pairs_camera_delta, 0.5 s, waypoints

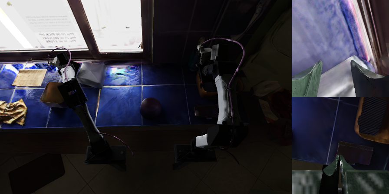R 292 -94 859, -7 -10 99, 97 -25 4, 1. L -502 -197 1192, -32 -20 93, 38 -92 -7, 51. Camera 983, -1 -48 -88

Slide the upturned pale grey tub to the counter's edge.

R: position x=-42 y=-8 z=+57 rotation rx=+10.3 ry=-7.1 rz=-21.1 grip=-1 | L: position x=+69 y=+14 z=-3 rotation rx=-3.0 ry=+2.3 rz=-2.7 grip=-1
